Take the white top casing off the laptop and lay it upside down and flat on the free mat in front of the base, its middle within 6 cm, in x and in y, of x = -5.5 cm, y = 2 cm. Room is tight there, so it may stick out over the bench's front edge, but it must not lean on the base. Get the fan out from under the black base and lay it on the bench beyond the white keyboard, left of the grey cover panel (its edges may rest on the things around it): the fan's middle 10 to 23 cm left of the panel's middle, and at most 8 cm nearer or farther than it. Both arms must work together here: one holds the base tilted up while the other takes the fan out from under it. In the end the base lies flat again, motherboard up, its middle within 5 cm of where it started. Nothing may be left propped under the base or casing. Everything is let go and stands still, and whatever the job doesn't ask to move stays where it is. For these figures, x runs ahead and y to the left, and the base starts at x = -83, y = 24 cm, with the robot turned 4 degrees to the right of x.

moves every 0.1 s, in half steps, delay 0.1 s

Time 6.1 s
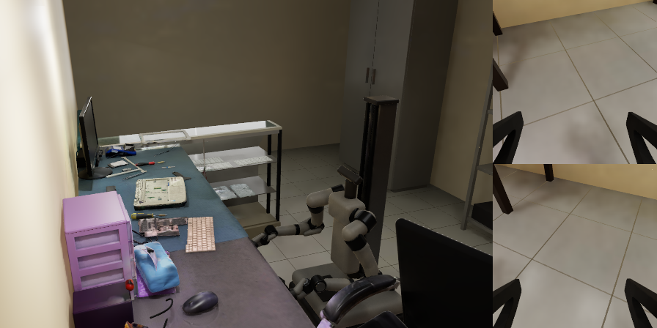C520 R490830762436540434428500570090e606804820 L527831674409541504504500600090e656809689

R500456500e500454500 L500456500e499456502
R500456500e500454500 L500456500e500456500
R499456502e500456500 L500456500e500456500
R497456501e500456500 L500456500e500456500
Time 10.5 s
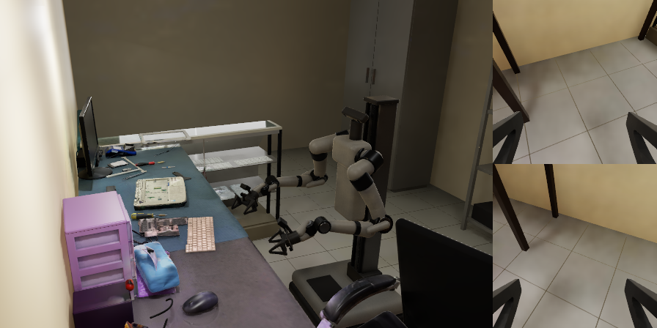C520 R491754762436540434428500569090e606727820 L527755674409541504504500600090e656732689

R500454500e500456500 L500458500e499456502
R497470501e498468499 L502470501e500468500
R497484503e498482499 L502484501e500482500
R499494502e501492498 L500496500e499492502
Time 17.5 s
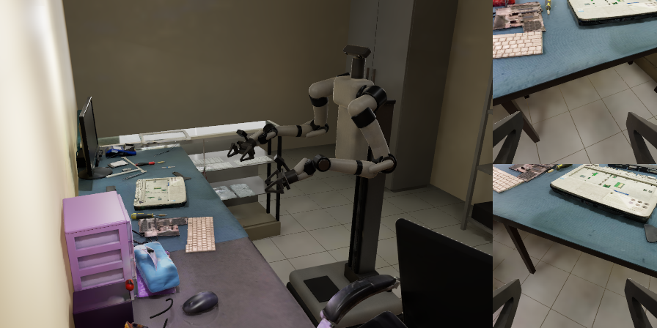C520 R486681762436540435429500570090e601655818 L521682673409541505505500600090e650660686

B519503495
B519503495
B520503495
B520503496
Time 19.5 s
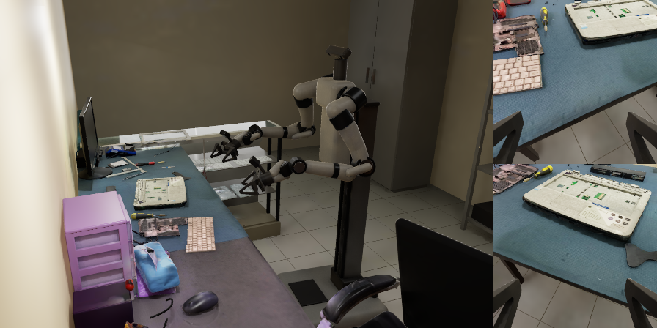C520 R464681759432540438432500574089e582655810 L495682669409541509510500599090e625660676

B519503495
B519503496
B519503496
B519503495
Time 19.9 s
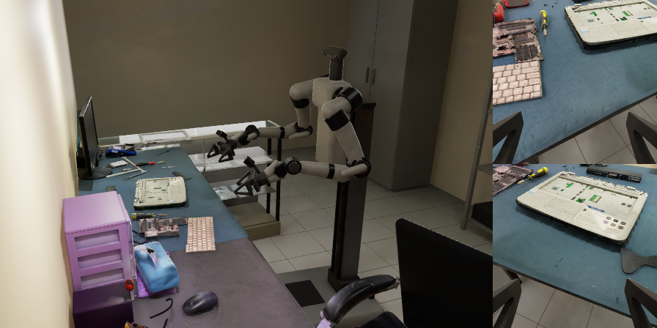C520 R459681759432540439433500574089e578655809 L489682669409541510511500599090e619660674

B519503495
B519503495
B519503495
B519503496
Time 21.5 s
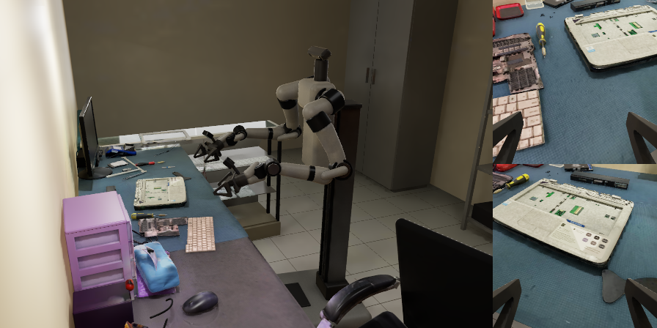C520 R442681758430540441436500577089e563655803 L469682667410541514515500599090e599660667

B519503496
B519502496
B519502495
B519502495
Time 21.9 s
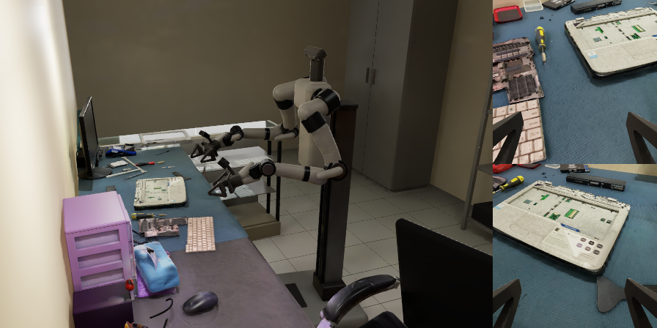C520 R438681758429540442437500578089e559655802 L464682666410541514516500599090e593660665

B519503495
B519503495
B519502496
B519502496
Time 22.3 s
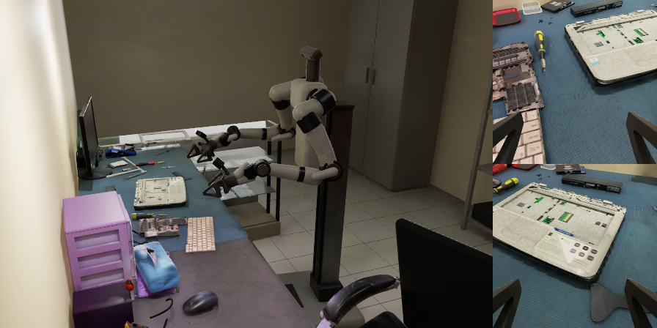C520 R434681758428540443438500578089e555655801 L458682666410541515517500599090e588660664

B519502496
B519502495
B519502495
B519502495
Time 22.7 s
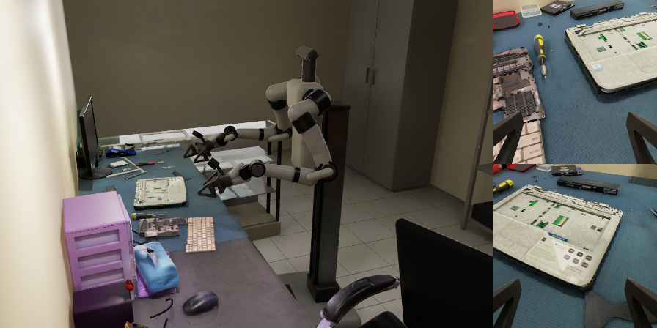C520 R429681758428540443438500579089e551655799 L453682666410541516518500598090e583660662

B519502495
B520502496
B520502496
B520502495
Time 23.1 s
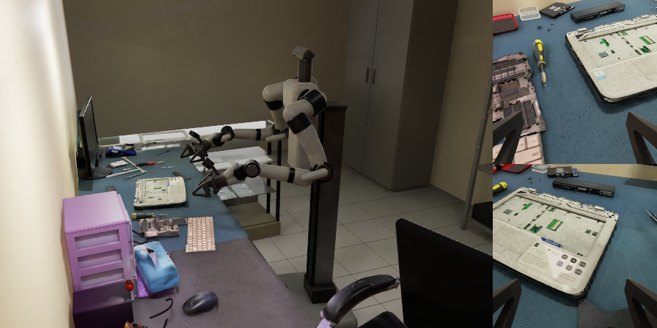C520 R425681758427540444439500579089e547655798 L447682665410541517519500598090e577660660

B519502495
B519502495
B519501495
B519501496
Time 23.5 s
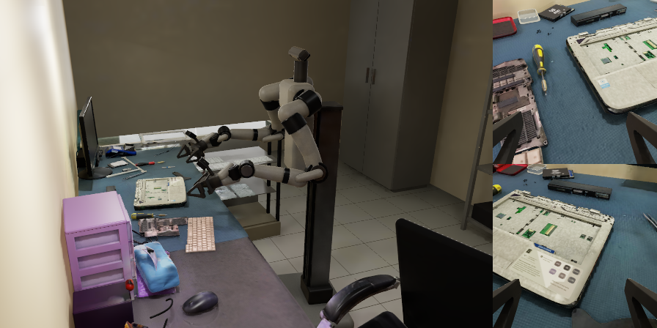C520 R420681758427540445440500580089e543655797 L442682665411541518520500598089e572660659

B519501495
B520501495
B515501497
B510501498
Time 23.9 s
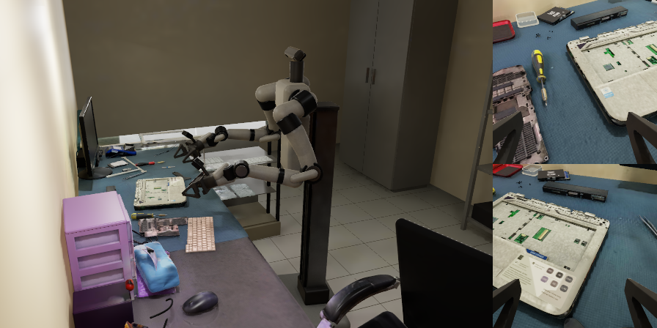C520 R417681758426540446441500581089e540655796 L438682665411541519521500598089e567660658

B505500499
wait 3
R502502498500498498500 L499502506500502498500
R503506496503496496500 L500506512501506496500
R507514491503490492500 L499516522501514492500
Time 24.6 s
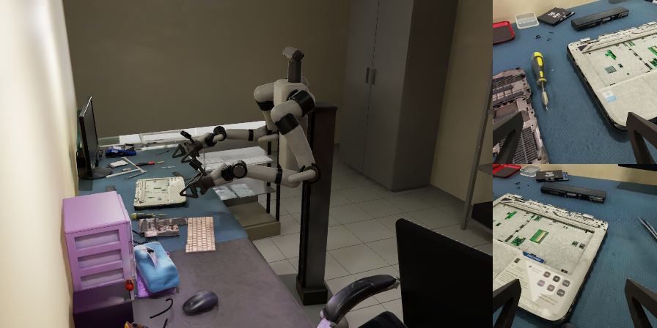C520 R415681758426540446441500581089e538654796 L436682665411541519521500598089e565660657

R512524488502486488500 L496524538504522488500
R517534484502482484500 L497530546502528484500
R519538481503480482500 L496534552502532484500
R517538480505478483500 L496534552502534484500
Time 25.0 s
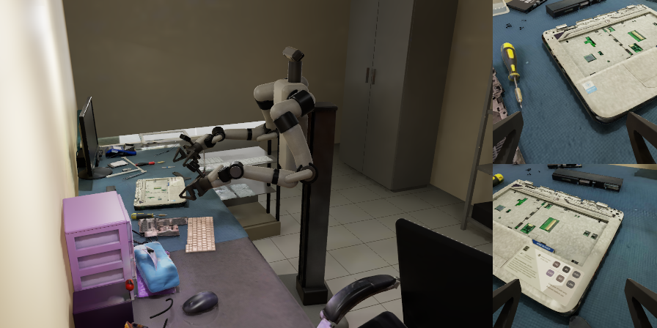C520 R417686755435546440434504575089e536653798 L436688673419548533535496593089e561658654

R515536484505478483500 L494534550502532484500
R514532488504482484500 L495528544500528484500
R514526490504484486500 L496524540500526486500
R511520492503488490500 L496516524499518492500
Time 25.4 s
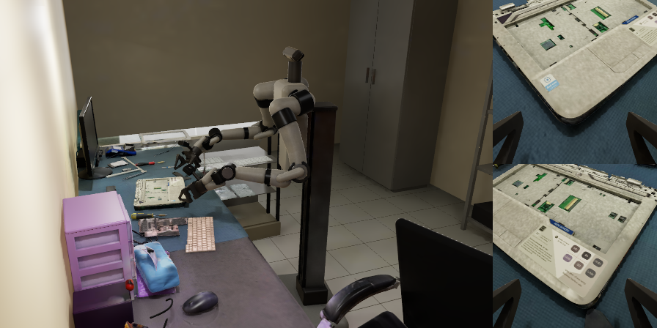C520 R420694751450554433425510565089e531650800 L435696684435556551555488583089e553655649

R507514495503492492500 L496510514501512494500
R504506499501496496500 L499502506500506498500
L499498504
L500494502
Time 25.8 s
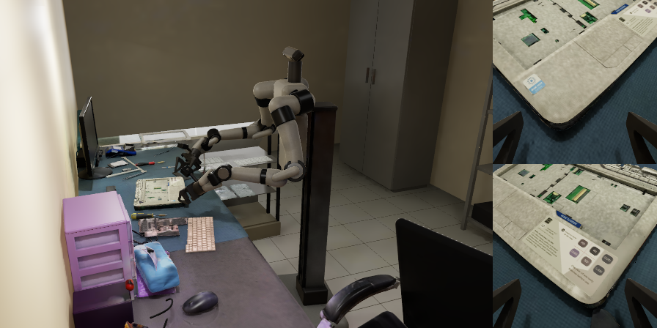C520 R421696750453556432423512563089e529649800 L435698685439558554558486580089e550654648

L500496502
L500496502
L500496502
L500496502
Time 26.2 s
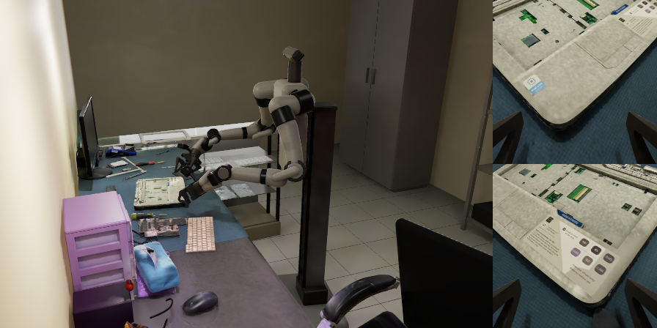C520 R421696750454556432423512562089e529649800 L435697686439557554558487580089e550654648

L500496500
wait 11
R500496500
hold
hold
R498496500
R498496500
hold
R500502500 L500504502
R500510502 L500510502
R500524502 L499524504
R500532500 L501532508
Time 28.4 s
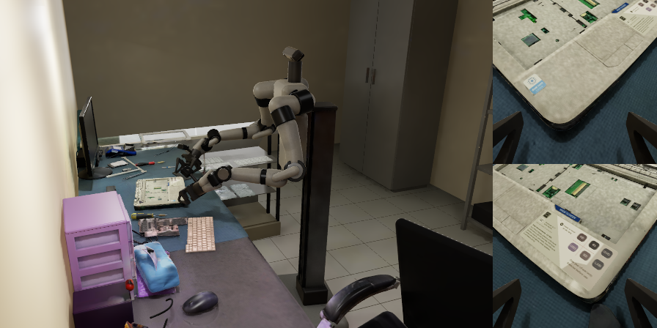C520 R421699752454557432423512563089e529649800 L435700685439558554559488580089e550654648

R499532496 L500532512
R497526495 L500528512
R497514491 L500520510
R498506490 L500512510
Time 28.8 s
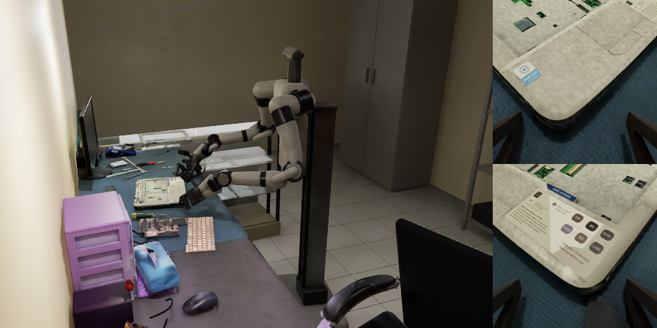C520 R422706752454558432423512563089e529650798 L435705686439558554559487580089e549655650

R498500488 L498504510
R500498490 L500504510
R500496490 L498500510
R500494488 L498498512
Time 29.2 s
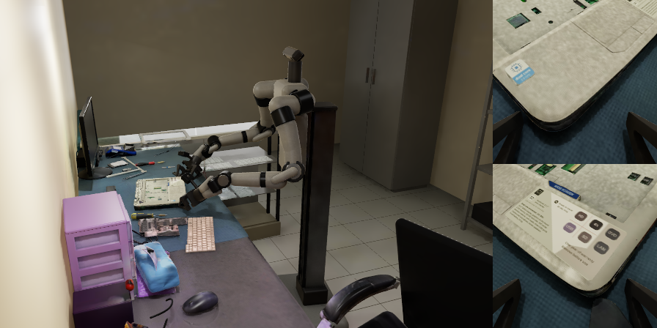C520 R422706751454557432423513562089e528650798 L435706688439558555559487580089e549655651

R501494482498498500500 L498496514502500500500
R501494482 L499494520504502501500
R506494473496496499500 L499490530508504501500
R507490469494496501500 L500486540510504502500
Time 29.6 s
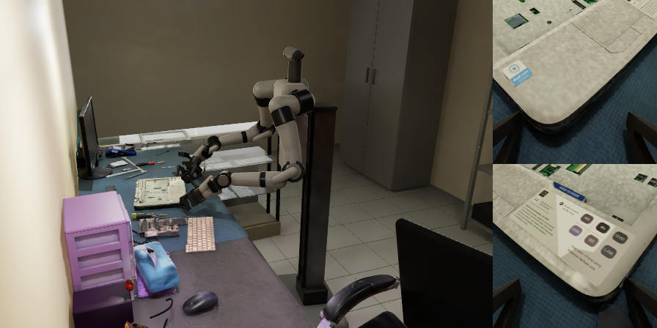C520 R422707749455557431422513562089e528650798 L435706688439558555559487579089e549655651

R510486459490494500500 L501480549512506500500
R512482449488492498500 L501476559514508500500
R510476445488490496500 L501470561514510498500
R511470441486490496500 L502464565516510498500
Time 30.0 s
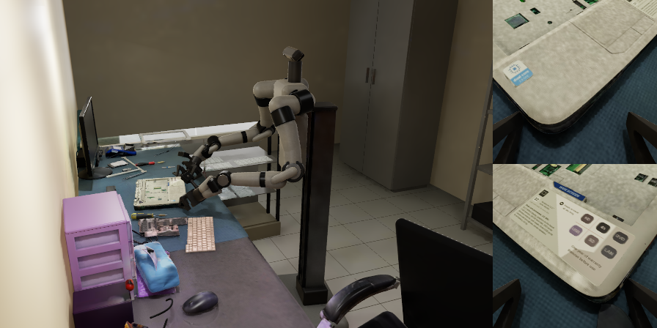C520 R422707749456558432422513562090e528650798 L435706688440558555559487580090e549655651

R511464441486490496500 L500456565516510498500
R509460441486490496500 L498452564516510498500
R507460440486488498500 L495452562516512500500
R505462440486488500500 L493456562516512502500
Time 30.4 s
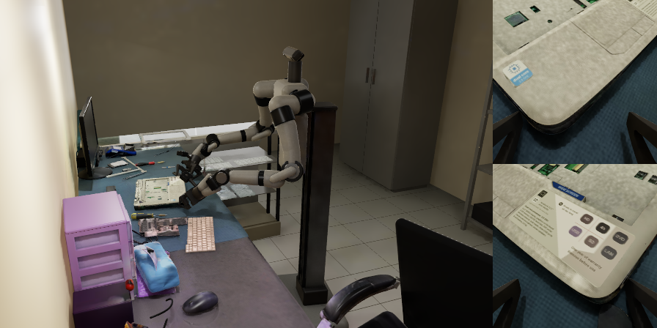C520 R422705749457560432423516562091e527649798 L434705688442560555558483580090e547654651

R503466438486488500500 L491458561516512504500
R503470438486488500500 L489462561516510504500
R501472438486488502500 L489466561516510504500
R500474435484488502500 L487466561516510504500
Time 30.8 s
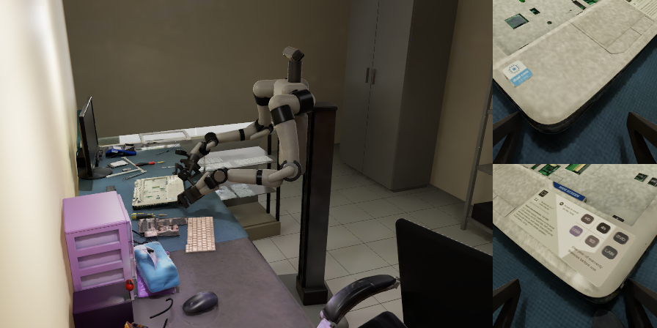C520 R420704750458561433424516562091e525649798 L432703688442560555558483580090e545654651

R500472433484488502500 L487466559516512504500
R498470433486488502500 L487464561516512504500
R498470433486488502500 L485464560514512504500
R496470433486488502500 L485464560514512504500
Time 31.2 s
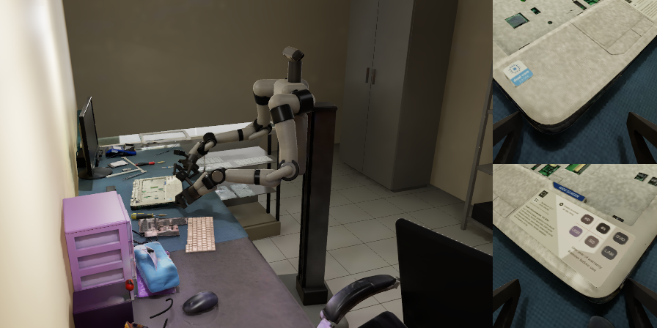C520 R418704749458561433424516563091e523648797 L430703688442560555558483580090e543654651

R498472433486488502500 L485466560514512504500
R498472433486488502500 L487466561516512504500
R500472433486488502500 L489466561516512504500
R502472434486488502500 L489464561513510506500
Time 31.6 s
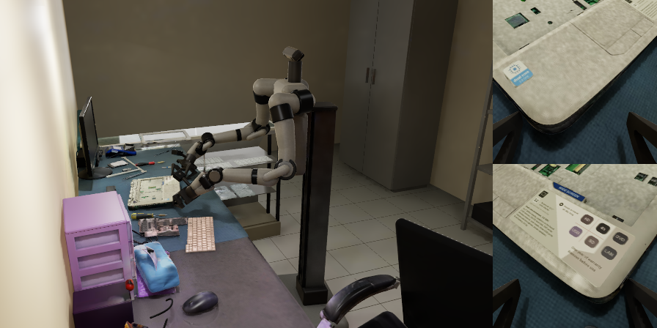C520 R416704749458561433424517563091e521648796 L428703688443560556558482579090e541653651

R504474436485488504500 L491468557513510506500
R505476438487488504500 L494470556513510508500
R509480443487488504500 L496476550511508508500
R508484447487490506500 L499480546509508507500
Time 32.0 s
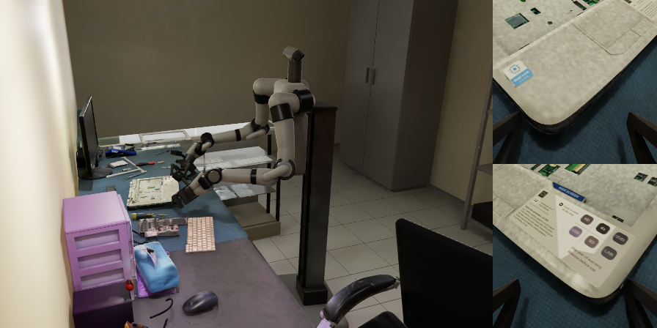C520 R415704749457561433424516563091e520648795 L427704688442560556558483579090e540653652

R507488453489490506500 L500486542509506507500
R506490458491492507500 L500490538507506507500
R505492464491494507500 L501492533507504507500
R505494468491496507500 L500494526505504507500
